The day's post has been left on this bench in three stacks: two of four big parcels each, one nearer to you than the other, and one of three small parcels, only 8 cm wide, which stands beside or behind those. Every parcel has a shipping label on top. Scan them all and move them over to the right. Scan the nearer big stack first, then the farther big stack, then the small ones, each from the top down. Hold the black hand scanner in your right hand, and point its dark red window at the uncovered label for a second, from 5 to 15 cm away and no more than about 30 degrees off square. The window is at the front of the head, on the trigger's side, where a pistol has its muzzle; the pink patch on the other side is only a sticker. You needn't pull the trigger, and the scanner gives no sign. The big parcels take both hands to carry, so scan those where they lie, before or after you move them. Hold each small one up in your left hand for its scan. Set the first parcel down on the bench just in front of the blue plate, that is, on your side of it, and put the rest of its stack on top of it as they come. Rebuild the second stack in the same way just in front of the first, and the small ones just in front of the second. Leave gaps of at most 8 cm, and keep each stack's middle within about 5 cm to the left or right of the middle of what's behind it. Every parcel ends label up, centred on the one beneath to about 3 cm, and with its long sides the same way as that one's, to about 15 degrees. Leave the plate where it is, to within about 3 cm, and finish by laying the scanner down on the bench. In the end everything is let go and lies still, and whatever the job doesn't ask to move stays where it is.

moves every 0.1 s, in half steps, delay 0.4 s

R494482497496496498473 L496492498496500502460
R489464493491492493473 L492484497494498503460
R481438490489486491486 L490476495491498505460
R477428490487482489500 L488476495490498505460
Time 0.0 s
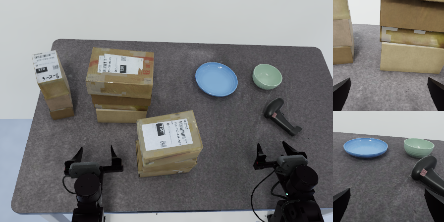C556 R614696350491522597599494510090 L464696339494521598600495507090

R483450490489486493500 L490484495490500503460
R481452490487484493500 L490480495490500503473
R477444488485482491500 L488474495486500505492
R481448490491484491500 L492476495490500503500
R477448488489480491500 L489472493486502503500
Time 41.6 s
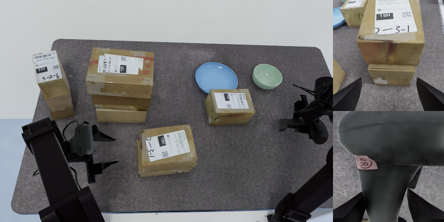C556 R645703371502600507492507401048 L481681328582551527521517404064

R517536491492506499490
R509536489494504497490
R505536486494504497490
R505532484492504497490
R507526487492504497490
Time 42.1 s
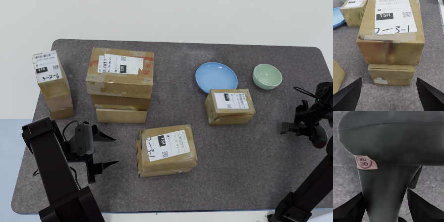C556 R651713373499600501486501401048 L481681328582551527521517404064

R505524484492504497490
R506522482492504499490
R506522482492504499490
R506522482492504497490
R504520482492504497490
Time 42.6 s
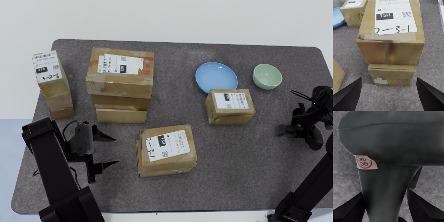C556 R652719374499600502486501401048 L481681328582551527521517404064

R503514484492504497490
R505508484492504497490
R504506482492504497490
R504506482492504497490
R504506482492504497490
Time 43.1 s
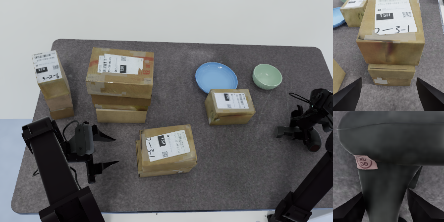C556 R652723373499600501486501401048 L481681328582551527521517404064

R504506482492504497490
R505504486494504497490
R503502490
R503502492
R503502494
hold
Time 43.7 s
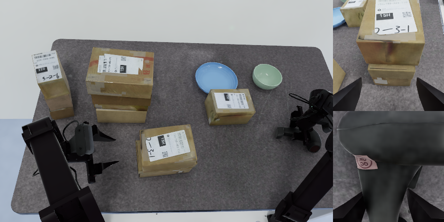C556 R652723373500600500485500401048 L481681328582551527521517404064

hold
hold
hold
R500500500500500500522
R500500500500500500522
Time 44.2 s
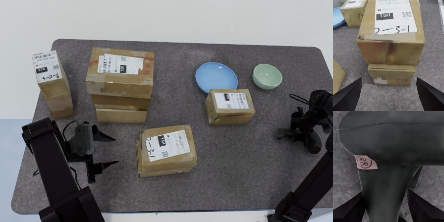C556 R653724372500600499484499401048 L481681328582551527521517404064

R500500500500500500517
hold
hold
hold
hold
R498482502 L502502502500502498500
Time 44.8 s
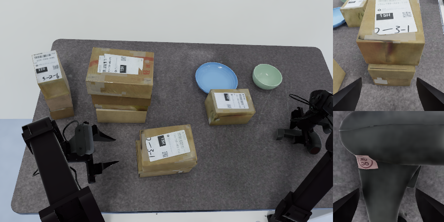C556 R653724372501600499484499401068 L481681328582551527521517404064

R498464502 L505506507502504498500
R498450502 L509508511505508494500
R498450502 L511508513507508495500
R498466500 L509506511507506495500
R498474500 L507504509506504497500
R498474500 L505504507506504497500
R498472502 L505502507504504496500
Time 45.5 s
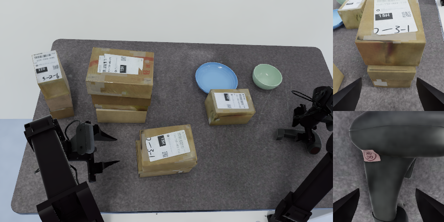C556 R653717372501600499484499401068 L482682329584549524518516403064

R498476502 L505502507
R498480502 L505502507504502498500
R498480502 L503502506
R498480502 L503502506502502496500
R498480502 L504502504
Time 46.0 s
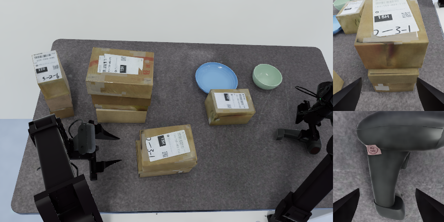C556 R653712372500600498484498401068 L484683330586546523516519403064

R498486502 L504500502
R498492502
R498496502
R498496504
R498496504
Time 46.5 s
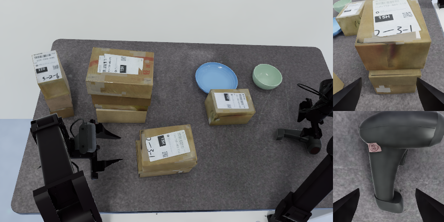C556 R653708372500600498484498401068 L484684331587545522514520403064

R498496504
R498496502
R498498502
R500498502
hold
hold
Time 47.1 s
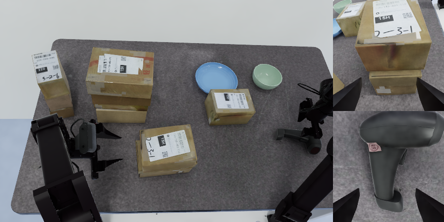C556 R653707372500600498484498401068 L485684331587544522514520403064

hold
R484476499506488501500
R470450495510478501500
R455446492514466501500
R451458490516462501500
R447472489516460501500
R450476494518460500500
R450480496520458500500
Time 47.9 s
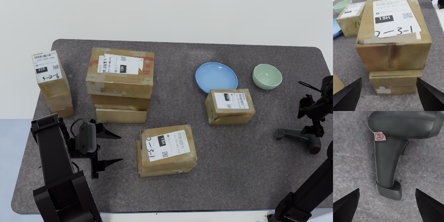C556 R649701372500600504493504400068 L485684332587544522514520403064

R452480496522458500500
R452482496522458500500
R452482498520458500500
R452484496520458498500
R452486496522460498500
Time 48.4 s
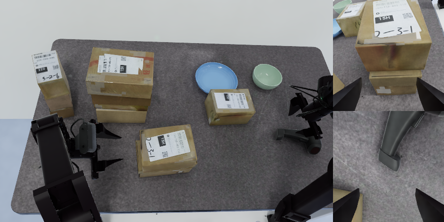C556 R638695369496599515521516403068 L485684332587544522514520403064

R454486496522460498500
R454484498524458498500
R454486496524458498500
R452486496524458498500
R454486496524460498500
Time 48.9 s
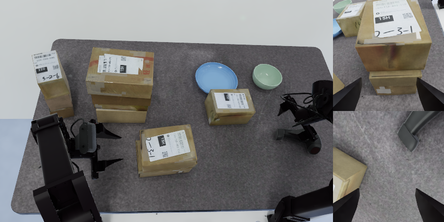C556 R626691366488595529552531420068 L485684332587544522514520403064

R454486496524460498500
R454486496524460498500
R452486496526458498500
R454486494526458496500
R454486494526460496500
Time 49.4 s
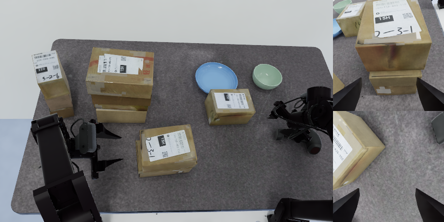C556 R616688364479590538572540444068 L485684332587544522514520403064

R454486494526460498500
R454486494528460499500
R452486494528460499500
R452484494528460499500
R454486494528460501500
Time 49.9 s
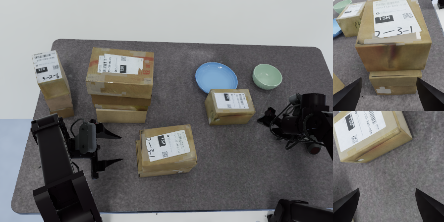C556 R605686361466583544587546480068 L485684332587544522514520403064

R455486492530460501500
R453484492530460501500
R453482492530460501500
R453484490530460501500
R453486488530460501500
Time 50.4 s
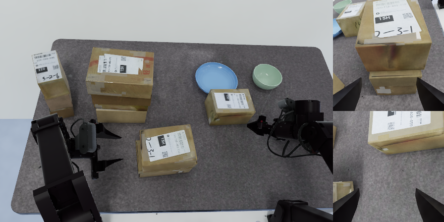C556 R595685358453575546588545515068 L485684332587544522514520403064

R453484488532460501500
R455484488532460503500
R455484488532460503500
R453484486532460503500
R453482486532462505500
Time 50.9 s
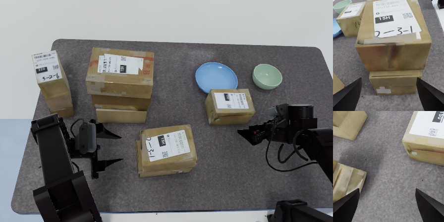C556 R584683355440567544578539549068 L485684332587544522514520403064

R455482486532462505500
R455484484534462507500
R453484482534462507500
R453484482534462507500
R455484482532462507500
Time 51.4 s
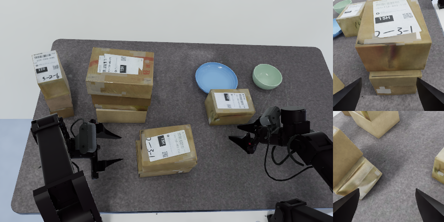C556 R574681351427558537559526576068 L485684332587544522514520403064

R471488489522474506500
R475488490520478506500
R473488488522476506500
R473488486519476508500
R481488490515484507500
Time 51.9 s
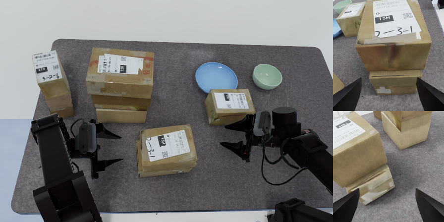C556 R565680348417549527537510592068 L485684332587544522514520403064

R485490493513486507500
R483490490514486505500
R481490490514484505500
R483490490514484505500
R483490490513484507500
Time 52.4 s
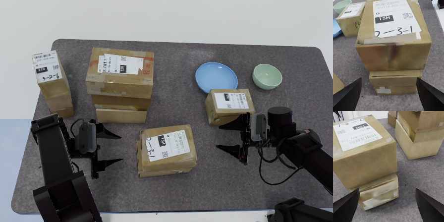C556 R560679346412544520522499598068 L485684332587544522514520403064

R487490491509488507500
R492492495506492505500
R494494495504494504500
R496492496504496504500
R496492496504496504500
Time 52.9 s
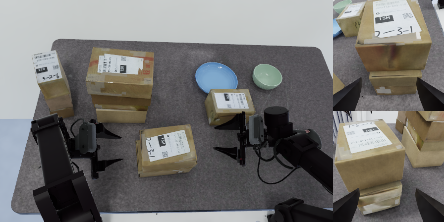C556 R557678344410541515513492599068 L485684332587544522514520403064

R496492498
R498496498
hold
hold
hold
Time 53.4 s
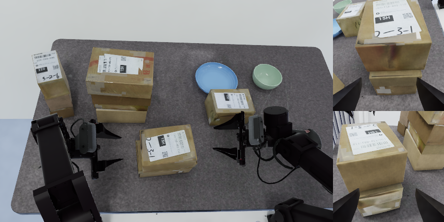C556 R556678344409540514511491599068 L485684332587544522514520403064

hold
R492512499500500500460 L508510503
R484524499500500502460 L514520503500502502500
R476534500500502502460 L522526506
R470538501500502502467 L526530506
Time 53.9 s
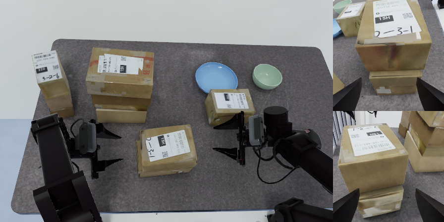C556 R556677344409539513510490599068 L485684332587544522514520403064

R468534503500504502479 L529528509500498502500
R468530503 L531524511
R466522503 L531518513
R466516503 L531512513
R468508503 L529504513
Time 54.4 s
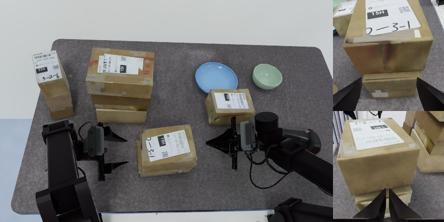C556 R551685342408538511509491599002 L490689331587546520512521403064

R472504503 L527498512
R476502500 L521498510498498496500
R480498496 L518498506501500492500
R484496497 L514496503503502492500
R485492491 L516490499503504492500
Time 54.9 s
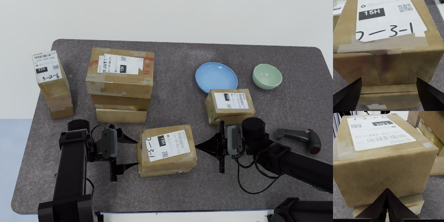C556 R543689341408537512509491599000 L498693333586546520512521403064

R485478487502494504500 L516474497503504492500
R485464487499494506500 L514460497503504490500
R485444487499492506500 L516440497503506488500
R485428487501490506500 L516426499505506486500
R485446485501490506500 L516442497505506484500
